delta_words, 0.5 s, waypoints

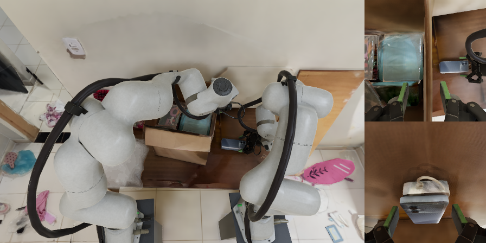R 338 1277 558, -57 82 8, -14 0 -99, 87. L 145 916 592, 5 94 34, 99 0 -15, 55. Camera 1304, -2 87 50, 100 2 0

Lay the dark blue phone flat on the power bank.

R right 17 up 44 near 6 tipaway 0 open 1 L left 3 up 49 near 1 cw 1 close 1
